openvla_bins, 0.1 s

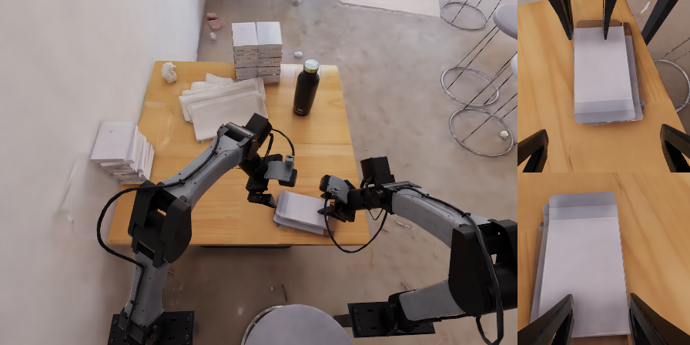R 193 94 826, -67 19 72, 28 -83 48, 50. L 51 47 789, 54 55 64, -27 83 -49, 97. Camera 818, 1 -49 -87

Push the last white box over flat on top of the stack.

128 128 128 128 128 128 115 128 128 128 128 128 128 255
